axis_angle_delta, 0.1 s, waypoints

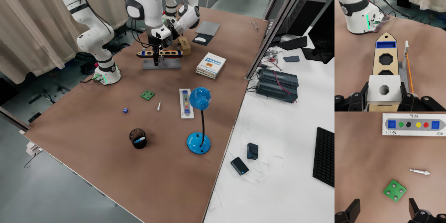R 418 -485 281, 0 0 -100, 52 -85 0, 78. L 273 -183 179, -63 -36 -69, -49 87 -1, 49. Camera 856 -1152 849, -28 52 -81, 88 47 -1

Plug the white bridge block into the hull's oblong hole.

right position: 0.0 0.0 0.0; rotation: -0.96 0.24 -0.12 0.1; gripper: 7.9
left position: 0.3 -0.2 -1.4; rotation: 0.69 -0.53 0.49 2.0; gripper: 0.8
